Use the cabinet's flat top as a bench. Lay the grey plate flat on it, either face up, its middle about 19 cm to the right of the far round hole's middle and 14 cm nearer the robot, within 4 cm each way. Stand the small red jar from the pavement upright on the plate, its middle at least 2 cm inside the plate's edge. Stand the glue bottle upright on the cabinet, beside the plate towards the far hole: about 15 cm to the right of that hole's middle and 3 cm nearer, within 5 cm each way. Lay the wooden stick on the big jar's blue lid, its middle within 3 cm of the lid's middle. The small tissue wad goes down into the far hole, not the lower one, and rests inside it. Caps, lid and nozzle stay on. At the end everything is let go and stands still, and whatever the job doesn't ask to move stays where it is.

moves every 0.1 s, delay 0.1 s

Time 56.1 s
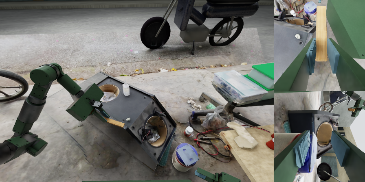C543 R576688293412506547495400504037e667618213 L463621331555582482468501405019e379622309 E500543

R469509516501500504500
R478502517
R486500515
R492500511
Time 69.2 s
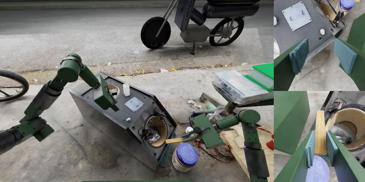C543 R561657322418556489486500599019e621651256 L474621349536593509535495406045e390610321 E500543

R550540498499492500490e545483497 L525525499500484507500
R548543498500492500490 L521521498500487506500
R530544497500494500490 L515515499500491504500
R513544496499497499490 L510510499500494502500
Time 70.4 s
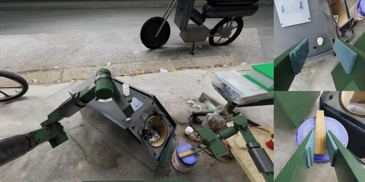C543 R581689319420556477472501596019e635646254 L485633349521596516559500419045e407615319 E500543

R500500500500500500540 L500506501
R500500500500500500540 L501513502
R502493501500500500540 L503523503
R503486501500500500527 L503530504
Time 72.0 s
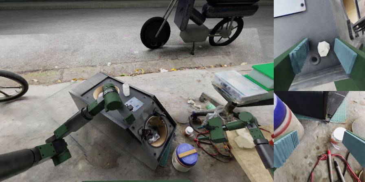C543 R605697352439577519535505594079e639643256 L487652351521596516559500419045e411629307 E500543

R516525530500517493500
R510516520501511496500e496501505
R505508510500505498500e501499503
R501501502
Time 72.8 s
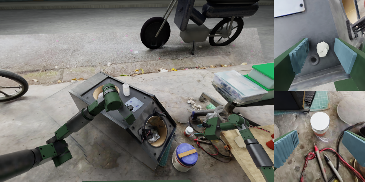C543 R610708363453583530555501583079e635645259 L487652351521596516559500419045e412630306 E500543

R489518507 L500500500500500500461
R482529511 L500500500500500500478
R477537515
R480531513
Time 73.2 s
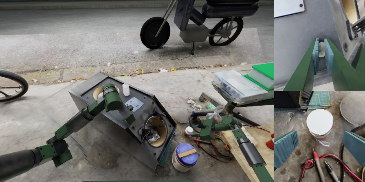C543 R605718366453583530556501583079e630646262 L487652351521596516559500419010e412630306 E500543

R485522509 Le507503496
R490515506 Le507504495
R493510505
R496505503
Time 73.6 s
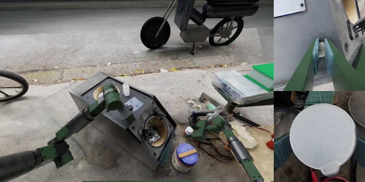C543 R600727370453583530556501583079e624647267 L487652351521596516559500420010e413630305 E500543

hold
hold
hold
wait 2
R500500500500500500460 L500491501
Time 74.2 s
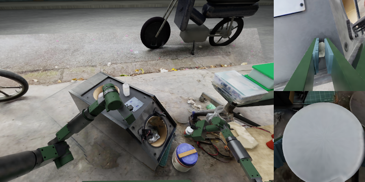C543 R599728370453583530556501583079e623647268 L487652351521596516559500420010e414630305 E500543

R500500500500500500460 L500482501
R500500500500500500477 L495476507500498500500
R500500500500500500491 L491473513500496500500
R499500500500500500491 L481483526500491500500
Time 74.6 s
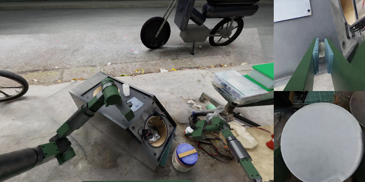C543 R599728370453583530556501583050e623647268 L485645352520597515561500421010e415627308 E500543

R500500500500500500491 L472495537500487500500
L465499545500484501500e477486514
L462501548499483501500e477484515
L461500549500483500500
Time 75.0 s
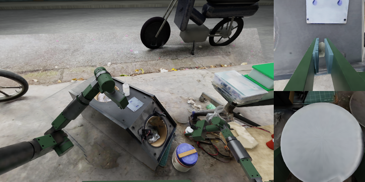C543 R599728370453583530556501583050e623648268 L473641369517597519576500435010e410622313 E500543

L461501549500482500500
L461501549500483500500
L461501549500483500500
L464500545500484501500
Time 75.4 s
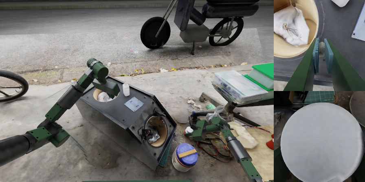C543 R599728370453583530556501583050e623648268 L456642390512597522590499456010e404615318 E500543

L468499541500486501500
L477499530500489500500
L485499520500493500500
L492500509499497500500
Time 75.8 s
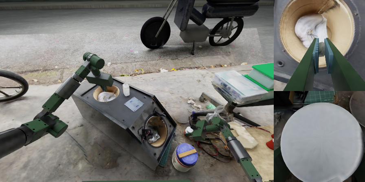C543 R599728370453583530556501583050e623648268 L443643405506597523597500475010e402608323 E500543

L498500502
L500501500
hold
R501490499 L501507502
R502480499 L501513503
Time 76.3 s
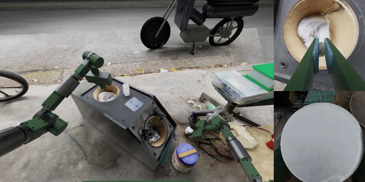C543 R599727370453583530555501583050e624647267 L442643407506597523597500477010e402607323 E500543

R497466494500499499490 L501523505
R492453488501497499490 L502531507
R482449482502494499490 L502538509
R474449476501492499490 L502543510
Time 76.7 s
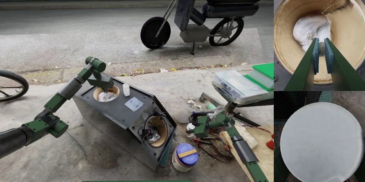C543 R596710367453583530553499585050e628647263 L442653410506597523597499477010e403609322 E500543

R473449475501492499490 L502537508
R472448476502492499490e512497492 L501530507
R469448479502492499490e510495501 L501521505
R468449481501491499490 L501513503
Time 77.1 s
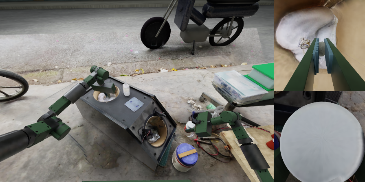C543 R584687357450583526542497590050e631647260 L443668413506597523597499477010e405611321 E500543

R465449486500491499490 L501509502
R462449491500491499490 L501508502
R462453498500491500490 L500505501
R462457502499492501490
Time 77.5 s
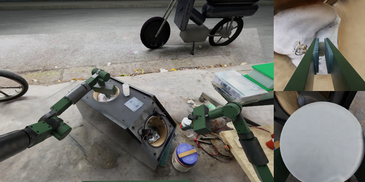C543 R569666351449584518530498595050e629645269 L443672414506597523597499477009e406611321 E500543

R470467504498494501490
R477477505499495500490e490490528
R475479506499495500490e488489529
R471476508498494501490
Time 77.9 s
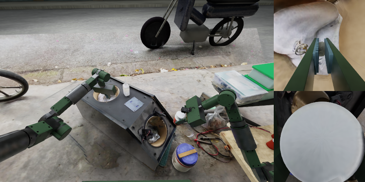C543 R556653352447584511521500598050e622641284 L443672414506597523597499477009e406611321 E500543

R459472513498493501490
R449470518499492501490
R444474522499491501490
R442479524500491500490
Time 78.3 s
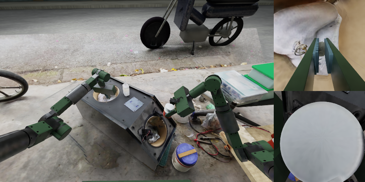C543 R538642358445583503510503599050e609633300 L443672414506597523597499477009e406611321 E500543

R441485526501492500490
R441490528501492501490
R442494529501492501490
R442495529502493500490
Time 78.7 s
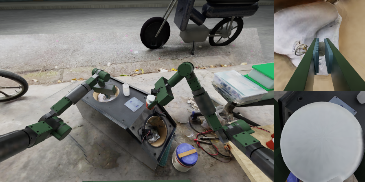C543 R513637369444583496497503600050e591622314 L443672414506597523597499477009e406611321 E500543

R453504523501494500490
R463513517501495500490
R479517510
R492517503
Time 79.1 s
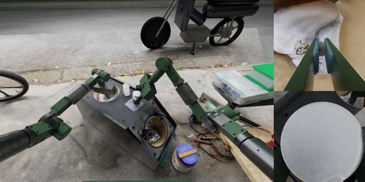C543 R495640379445583493490501599050e577613321 L443672414506597523597499477009e406611321 E500543

R498513501e491508493
R500508500e490507493
R499504499
hold
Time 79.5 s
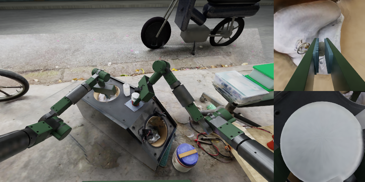C543 R494644380445583494490500599050e574614319 L443672414506597523597499477009e406611321 E500543

hold
hold
R500500500500500500529 L500499500501500500525
R501500500500500500529 L500498499501500500525
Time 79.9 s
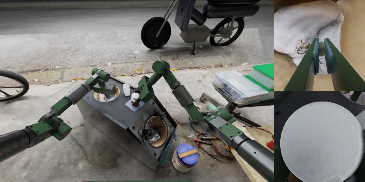C543 R493644380445583494490500599056e574614319 L443672414506597523597499477016e406611321 E500543

R502497500500500500515 L500496498500500500511
R504495500 L500493498
R512482501 L499478495
R520471503e502493505 L498465492
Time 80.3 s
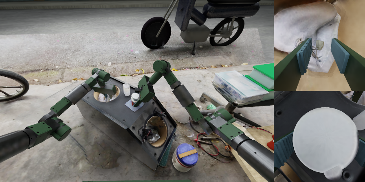C543 R495642379445583493489501599078e575614319 L444669413506597523597500476034e405611321 E500543

R529467498500498500500e506496504 L497454489
R534466491500497501500 L497445487
R540477478500494500500 L495449478503505498500
R546487467500492500500 L493456469506510497500
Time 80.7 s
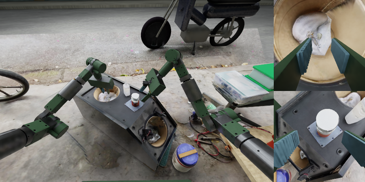C543 R508628376444583491485501599078e580613320 L443648407507597524597499475034e401610321 E500543

R549490463500491500500 L490468457508515495500
R549492461500490500500 L489476449510520493500
R548492461500490500500e544509492 L487481446511521493500e465535466
R549492461500490500500e552505492 L487481446511521494500e467530465
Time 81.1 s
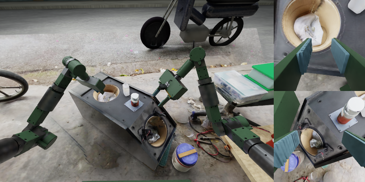C543 R528623360446582483471500596078e592618317 L439633388522592533587497451034e387620312 E500543

R548491465500491500500 L488482450510518494500
R543492468500492499500 L490483455509516494500
R530495476500494500500e540496493 L492489467506512496500
R520497484500496500500e542492495 L494493478504508498500
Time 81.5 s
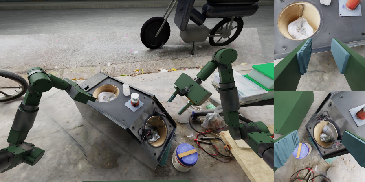C543 R546619345449583476458500591078e608620314 L435625368540584538570499429034e375629300 E500543

R512499492 L497496489502504499500
R503500499 L500500497
hold
hold
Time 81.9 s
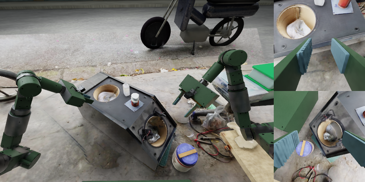C543 R551619342450583474455501589078e617618313 L434624364543582538566500425034e372630297 E500543

hold
hold
hold
hold
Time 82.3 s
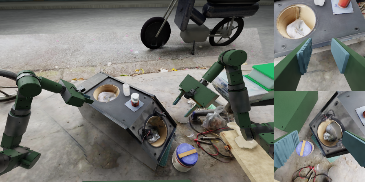C543 R551619342450583474455501589078e617618313 L434624364543582538566500425034e372630297 E500543

hold
hold
hold
hold
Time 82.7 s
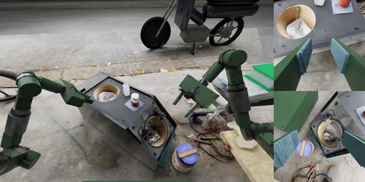C543 R551619342450583474455501589078e617618313 L434624364543582538566500425034e372630297 E500543

hold
hold
hold
hold
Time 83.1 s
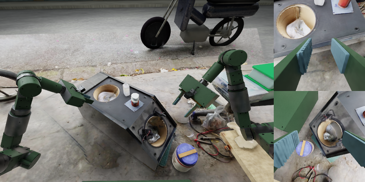C543 R551619342450583474455501589078e617618313 L434624364543582538566500425034e372630297 E500543

done
